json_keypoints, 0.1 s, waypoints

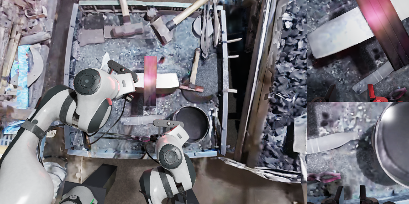R 417 -79 280, 6 0 -100, 7 -100 1, 25. L 581 140 375, 6 -7 -100, -36 -93 5, 45. Camera 506 -10 1160, 8 1 -100, 17 -99 0
{"right": {"points": [409.7, -78.2, 399.8, 415.4, -56.3, 279.9, 418.5, -100.8, 280.2]}, "left": {"points": [573.9, 149.3, 494.5, 569.8, 110.3, 376.5, 593.1, 170.6, 373.5]}}

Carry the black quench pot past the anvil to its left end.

{"right": {"points": [418.7, -210.0, 429.6, 436.3, -187.5, 310.9, 422.0, -229.2, 309.1]}, "left": {"points": [544.5, 21.5, 484.5, 541.4, -16.7, 366.3, 563.7, 44.1, 363.8]}}
